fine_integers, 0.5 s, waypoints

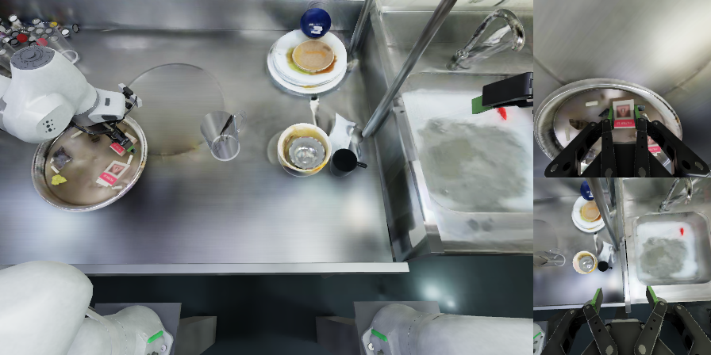R 343 -362 379, 47 1 -89, -2 -100 -2, 88. L 519 429 11, 10 1 -99, -64 -76 -7, 40. Camera 74 3 699, 43 -1 -90, -1 -100 0
34313,-36221,37879,-30374,327,-7497,8751,51921,42878,1079,-29079,10631,-1493,3974

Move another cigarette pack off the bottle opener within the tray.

34314,-36223,37881,-30374,327,-7499,8760,51413,42964,5756,-29085,10628,-1487,0
